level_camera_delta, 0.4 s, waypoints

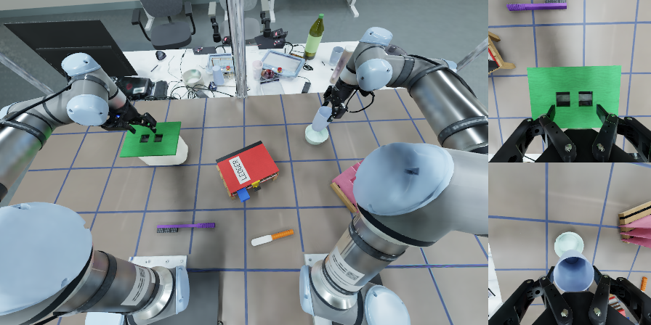R 346 621 520, -12 99 -9, 12 -7 -99, 79. L -458 588 427, 0 100 0, -100 0 -2, 88. Camera 810, -4 91 42, 100 5 0

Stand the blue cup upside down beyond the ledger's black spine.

R450505470492490519460 L500500500500500500501
